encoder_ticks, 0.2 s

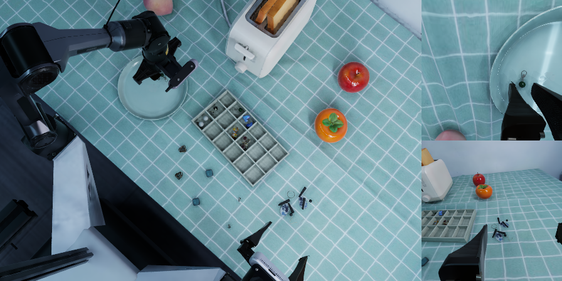R joints 3 1 2 -8 23 11, 172 -299 125, 93 0 -37, -4 -100 -8, 100. L joints -17 105 -62 -1 54 74, 301 201 30, -1 1 -100, -100 4 1, 27. Camera 113 -146 1030, 14 13 -98, 66 -75 -1
2083,2054,2065,1954,2315,2178,100,1859,3244,1337,2035,2659,2888,27

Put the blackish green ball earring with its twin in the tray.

2083,2054,2065,1954,2315,2178,100,1853,3261,1347,2033,2634,2880,28
